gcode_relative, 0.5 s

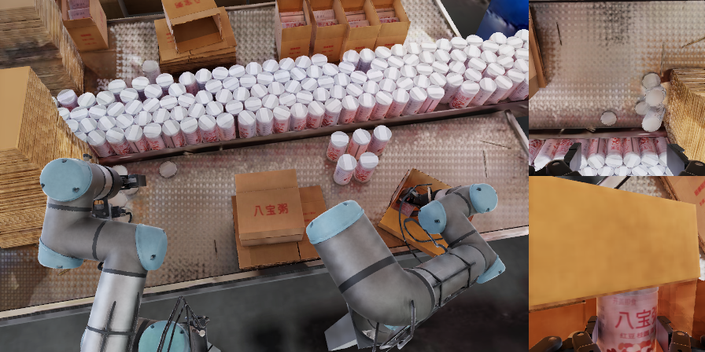R 306 -474 110, 36 23 -90, 65 64 42, 62. L 372 360 404, 43 0 -90, 2 100 1, 87. Camera -116 70 1254, 47 -8 -88, -16 -99 0

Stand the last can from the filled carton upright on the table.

T1 G91 G1 X23.3 Y-4.4 Z113.8 A7.6 B5.4 C-3.5 S22.1
